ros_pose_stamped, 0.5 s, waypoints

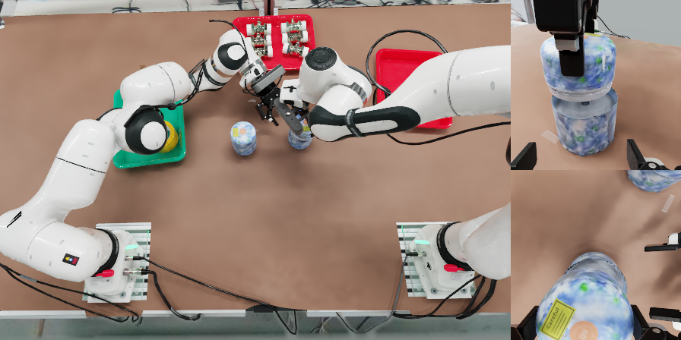R 392 -113 119, 1 -2 -100, 85 53 0, 87. L 452 -60 56, -71 -58 -41, -63 77 0, 89. Camera -62 34 1051, 31 2 -95, -2 -100 -3
right_pose: {position: {x: 0.3921, y: -0.1127, z: 0.1187}, orientation: {x: 0.484, y: 0.875, z: -0.006, w: 0.007}}
right_gripper: {position: 0.0871}
left_pose: {position: {x: 0.4525, y: -0.0604, z: 0.0563}, orientation: {x: 0.282, y: -0.790, z: 0.182, w: 0.514}}
left_gripper: {position: 0.0888}

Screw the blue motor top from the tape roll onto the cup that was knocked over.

right_pose: {position: {x: 0.3947, y: -0.1032, z: 0.1104}, orientation: {x: 0.482, y: 0.876, z: 0.001, w: 0.000}}
right_gripper: {position: 0.0466}
left_pose: {position: {x: 0.4530, y: -0.0609, z: 0.0563}, orientation: {x: 0.284, y: -0.790, z: 0.182, w: 0.512}}
